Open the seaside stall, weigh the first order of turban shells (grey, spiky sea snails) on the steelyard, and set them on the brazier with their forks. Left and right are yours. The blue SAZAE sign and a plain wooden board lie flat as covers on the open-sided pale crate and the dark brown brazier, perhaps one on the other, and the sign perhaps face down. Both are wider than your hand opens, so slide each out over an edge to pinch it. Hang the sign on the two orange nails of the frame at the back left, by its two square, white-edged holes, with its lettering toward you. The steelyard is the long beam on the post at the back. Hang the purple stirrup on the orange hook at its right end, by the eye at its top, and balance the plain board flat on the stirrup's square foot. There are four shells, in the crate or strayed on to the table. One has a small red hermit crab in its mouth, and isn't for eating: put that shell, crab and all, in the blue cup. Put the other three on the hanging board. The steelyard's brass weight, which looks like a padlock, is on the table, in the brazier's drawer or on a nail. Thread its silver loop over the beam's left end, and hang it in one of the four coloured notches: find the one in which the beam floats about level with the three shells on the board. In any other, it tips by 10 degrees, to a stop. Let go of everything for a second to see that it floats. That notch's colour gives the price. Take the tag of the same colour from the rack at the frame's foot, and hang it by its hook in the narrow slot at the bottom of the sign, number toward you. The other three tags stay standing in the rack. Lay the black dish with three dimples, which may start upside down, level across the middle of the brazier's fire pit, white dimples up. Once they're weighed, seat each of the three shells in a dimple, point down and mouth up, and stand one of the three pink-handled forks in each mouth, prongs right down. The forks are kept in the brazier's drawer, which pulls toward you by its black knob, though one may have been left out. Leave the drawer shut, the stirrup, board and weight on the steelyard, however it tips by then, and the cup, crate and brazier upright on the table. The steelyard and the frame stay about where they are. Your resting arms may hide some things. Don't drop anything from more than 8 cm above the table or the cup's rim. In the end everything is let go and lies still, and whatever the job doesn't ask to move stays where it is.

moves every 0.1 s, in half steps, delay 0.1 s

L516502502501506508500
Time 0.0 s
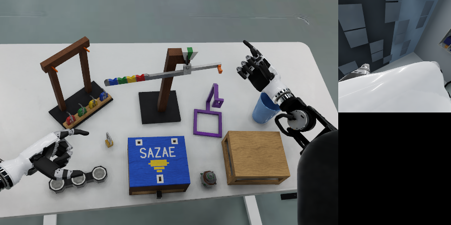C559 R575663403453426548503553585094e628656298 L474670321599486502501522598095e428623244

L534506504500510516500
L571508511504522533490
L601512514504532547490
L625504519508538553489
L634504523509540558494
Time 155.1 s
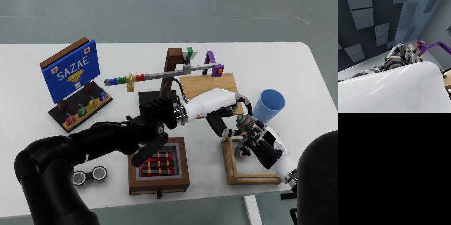C559 R567665342439433541505549587043e656654268 L567665342587523457549464580045e463631300

L500500500500500500518
L500500500500500500505
hold
hold
hold
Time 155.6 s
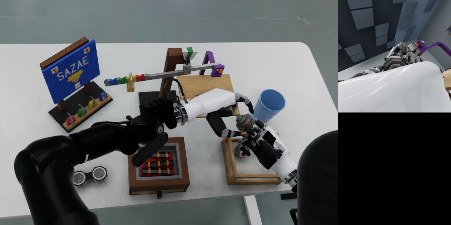C559 R567665342439433542505549587043e656654268 L567665342587523457549464580057e463631300

L491498505
L483494508
L463490522
L448486530
L452488528
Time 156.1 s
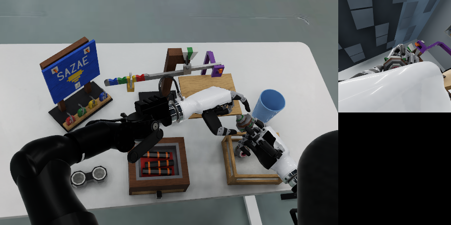C559 R567665342439433542505549587043e656654268 L562663344587523456549465579057e462630299

L465490522
L482494512
L493496507e493506495
L498498504e495508495
L496504501
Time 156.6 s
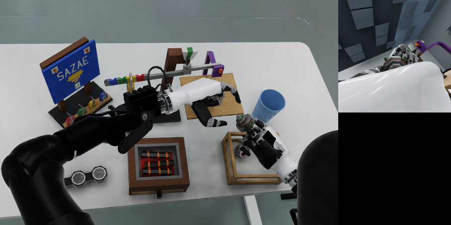C559 R567665342439433542505549587043e656654268 L558661347587523457549464579057e459629298

L496504501
L496502501
hold
hold
hold
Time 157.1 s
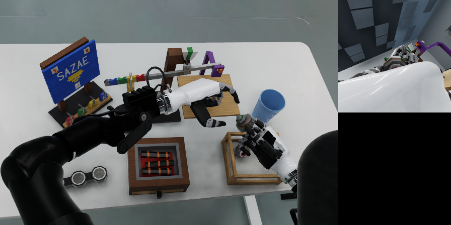C559 R567665342439433542505549587043e656654268 L557662347587523457549464580057e459630298

hold
hold
hold
hold
hold
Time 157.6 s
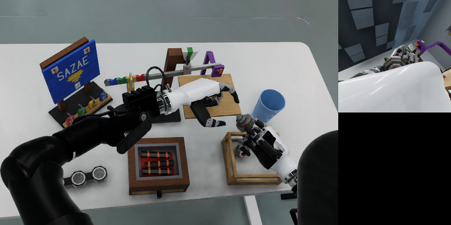C559 R567665342439433541505549587043e656654268 L557662347587523457549464580057e459630298

hold
hold
hold
hold
hold
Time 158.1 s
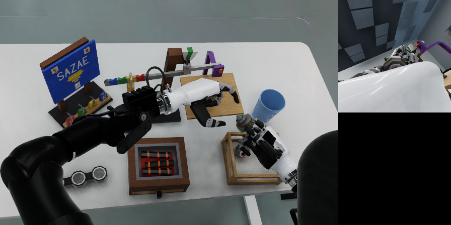C559 R567665342439433541505549587043e656654268 L557662347587523457549464580057e459630298

hold
hold
hold
hold
hold
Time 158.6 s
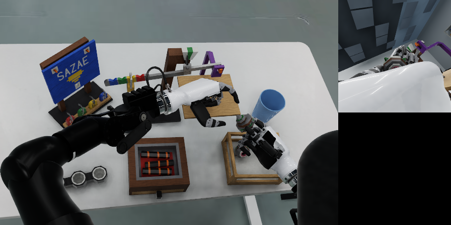C559 R567665342439433541505549587043e656654268 L557662347587523457549464580057e459630298

hold
hold
hold
hold
hold
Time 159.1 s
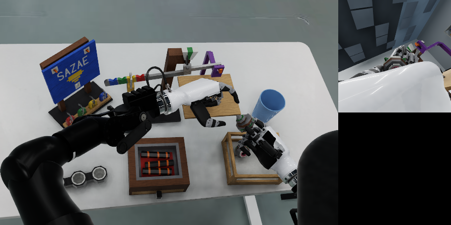C559 R567665342439433541505549587043e656654268 L557662347587523457549464580057e459630298

hold
hold
hold
hold
hold
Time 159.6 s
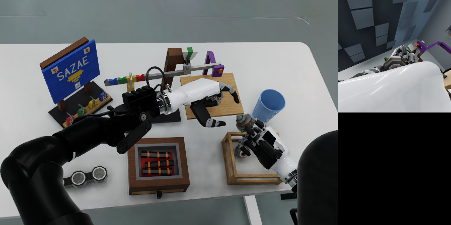C559 R567665342439433541505549587043e656654268 L557662347587523457549464580057e459630298

hold
hold
hold
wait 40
R507502509507494495490 L489490495
R514504518513490490490 L479482487
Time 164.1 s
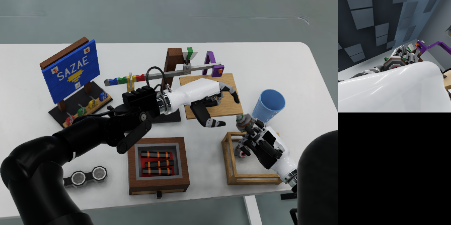C559 R567665342438433540504548587043e656653269 L557662347587523457549464580057e458629297

R535512543527480475490 L452482478
R547516558540468467490 L433488470
R553518577546466455490 L438506476
R545518580549466450490 L456518482e468514468
R523510579547468445490e463490574 L479514491e484518480
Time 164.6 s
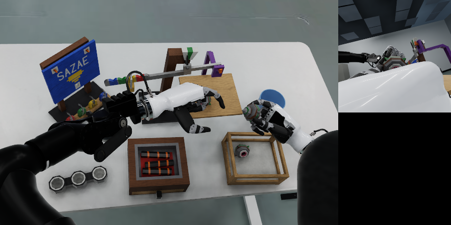C559 R576669354415447501489520597043e655646278 L546659341587523457549464579057e450627291

R503510575543470445490e452488579 L490512497
R483504570539474444490 L498504500
R470504567537478442490
R444500564536482436490
R427502566537488432490
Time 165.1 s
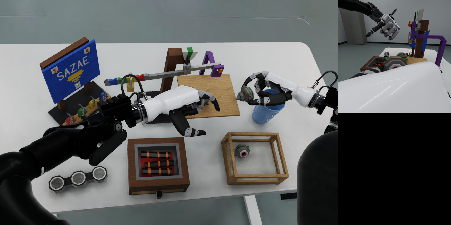C559 R575674371405504468468497595043e644640296 L544661340587523457549464580057e448629289

R419498556534492436490 Le497514494
R416500548532494439490 Le497516492
R434498530523494457490 L500506498
R453496518515496474490
R481500510505500489490 L502496500
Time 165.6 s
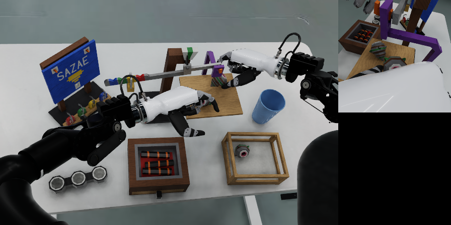C559 R558676384424559472460492591043e632630308 L544661340587523457549465580057e447630288

R492498503 L502496500
hold
hold
hold
hold
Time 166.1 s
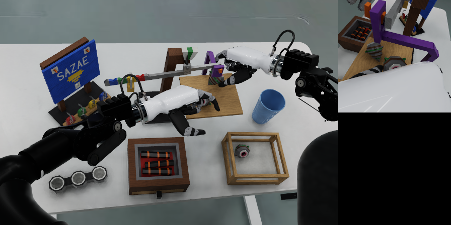C559 R557675385425560472460492591043e630629309 L544661340587523457548464580057e448631288

hold
hold
hold
hold
hold
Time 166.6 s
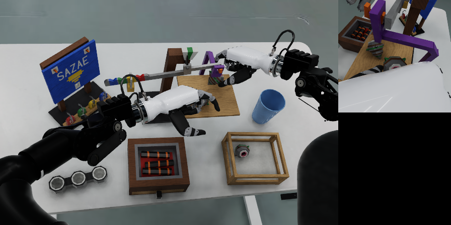C559 R557675385424559472460492591043e630629309 L544661340587523457549464580057e447631288

hold
hold
hold
hold
hold
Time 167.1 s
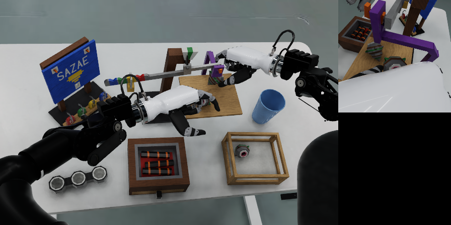C559 R557675385424559472460492591043e630629309 L544661340587523457549464580057e447631288

hold
hold
hold
hold
hold
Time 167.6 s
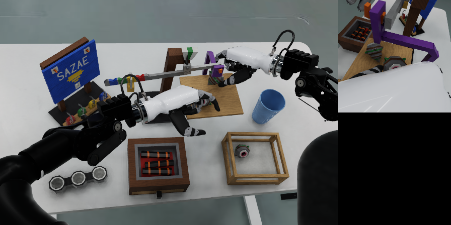C559 R557675385424559472460492591043e630629309 L544661340587523457549464580057e447631288

hold
hold
hold
hold
hold
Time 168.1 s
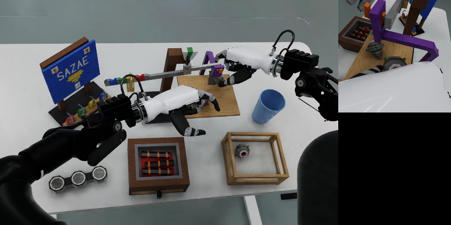C559 R557675385424559472460492591043e630629309 L544661340587523457549464580057e447631288

hold
hold
hold
hold
hold
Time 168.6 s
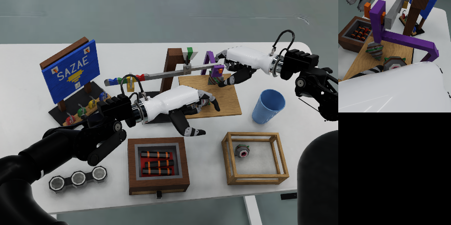C559 R557675385424559472460492591043e630629309 L544661340587523457549464580057e447631288

hold
hold
hold
hold
hold
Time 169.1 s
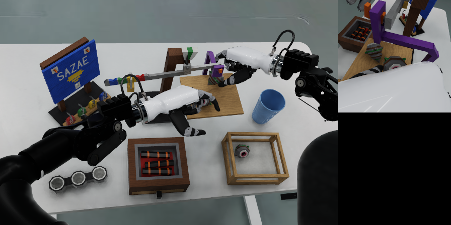C559 R557675385424559472460492591043e630629309 L544661340587523457549464580058e447631288

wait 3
R504512499503504504490
R508524499507510509490
R510528497503508506490
R506520499
R502512500
R502512500
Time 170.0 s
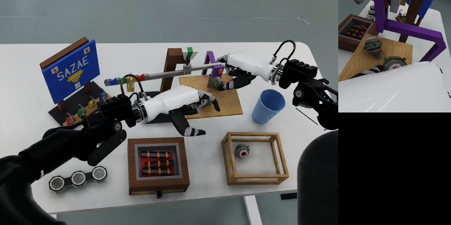C559 R558680384421557477464487593043e632633308 L544661340587523457549464580058e447631288

R502510500
R502506500
R502504500500500500514
R502504498500500500508
R502504500500500500507
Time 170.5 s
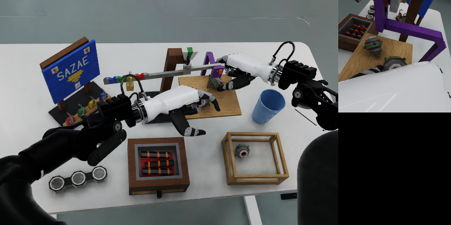C559 R558680384421556477464487592043e632633308 L544661340587523457549464580058e447631288

hold
hold
hold
R500500500500500500505
R500500500500500500505
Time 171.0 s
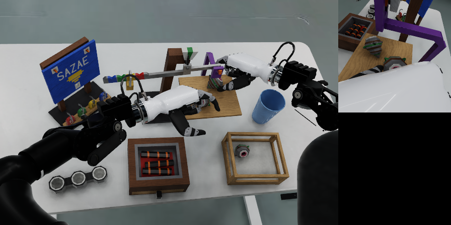C559 R558681385421556477464487593043e632633308 L544661340587523457549464580058e447631288

hold
hold
hold
R500500500500500500515
R500500500500500500515
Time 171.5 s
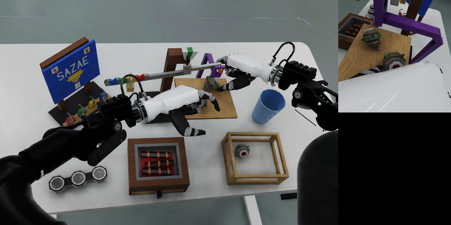C559 R558681385421556477464487593050e632633308 L544661340587523457549464580058e447631288

R500500500500500500509
hold
hold
hold
R512492501
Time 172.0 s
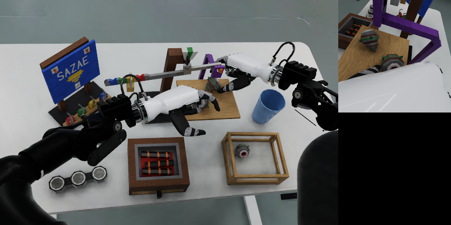C559 R558681385421556477464487593056e632633308 L544661340587523457549464580058e447631288

R524484505
R539472509
R547466512
R539472511
R525480509
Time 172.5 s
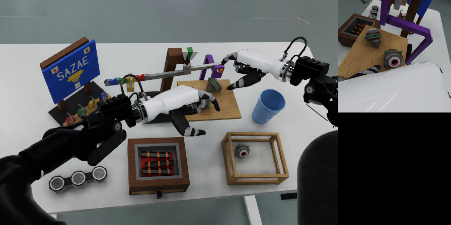C559 R566676386421557477464488592056e635631307 L544661340587523457549464580058e447631288

R510490503
R506494503
R502496502
R502496502
R502496500
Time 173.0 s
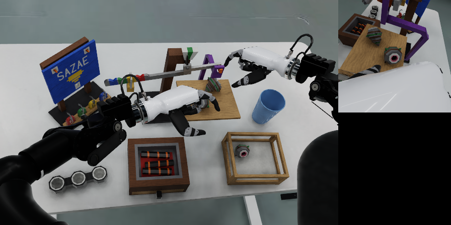C559 R567675386421557477464488593056e636630306 L544661340587523457549464580058e447631288

hold
hold
hold
hold
hold
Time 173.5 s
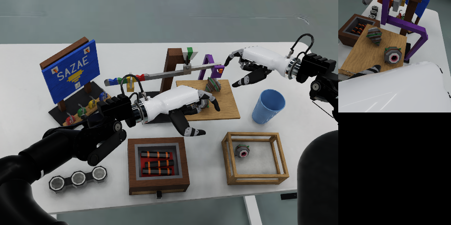C559 R567675386421556477464487593056e636630306 L544661340587523457549464580058e447631288

hold
hold
hold
hold
hold
hold
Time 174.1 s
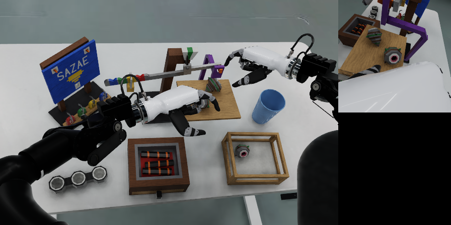C559 R567674386421556477464487592056e636630306 L544661340587523457549464580058e447631288

hold
hold
hold
hold
hold
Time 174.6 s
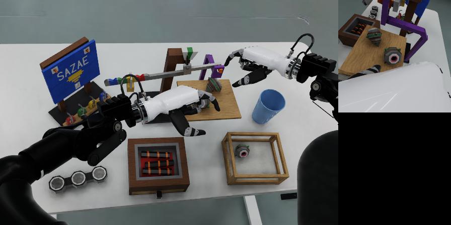C559 R567674386421556477464487593056e636630306 L544661340587523457549464580058e447631288

hold
hold
hold
hold
hold
hold
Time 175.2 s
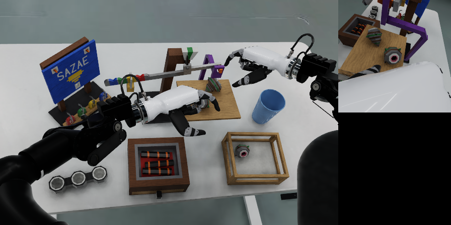C559 R567674386421556477464487593056e636630306 L544661340587523457549464580058e447631288

hold
hold
hold
hold
hold
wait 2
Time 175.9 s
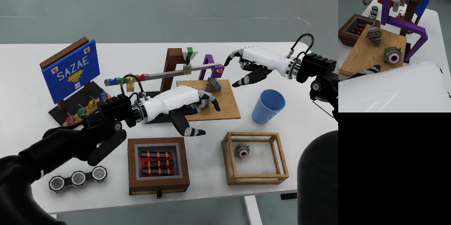C559 R567674386421556477464487593056e636630306 L544661340587523457549464580058e447631288

hold
hold
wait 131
R509506493505500495500
R518510486509498489500
R545524465517496476496
